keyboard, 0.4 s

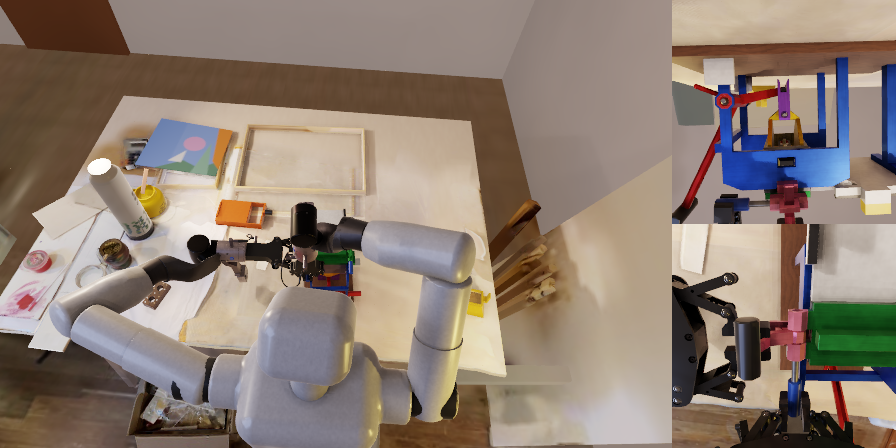R -50 982 511, 0 100 5, 100 0 4, 11. L -84 975 576, 99 10 3, -3 0 100, 10. Camera 1152, 2 82 57, 100 -3 0

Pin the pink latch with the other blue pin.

R> a1 w10 x11 L> w1 x10
